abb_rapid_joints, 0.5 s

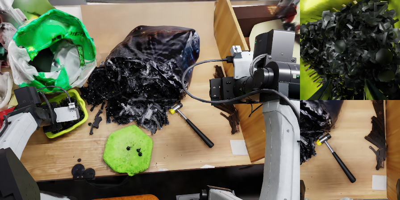R joints -13 78 99 -84 -6 -11, 278 -272 305, 46 -1 -89, -2 -100 0, 98. L joints 19 95 58 -29 9 97, 364 314 66, 44 -2 -90, -89 -17 -43, 36. Camera 15 -33 774, 48 -3 -88, -8 -100 -2
T_ROB_R: MoveAbsJ [-13.5,77.8,98.8,-83.8,-5.6,-11.2], vmax, fine, tool0;
T_ROB_R: g_MoveTo 98.2;
T_ROB_L: MoveAbsJ [18.6,95.0,58.4,-29.0,8.8,96.9], vmax, fine, tool0;
T_ROB_L: g_MoveTo 36.0;

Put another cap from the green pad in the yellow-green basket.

T_ROB_L: MoveAbsJ [-5.5,81.7,56.0,-45.9,-3.9,60.9], vmax, fine, tool0;
T_ROB_L: g_MoveTo 36.1;
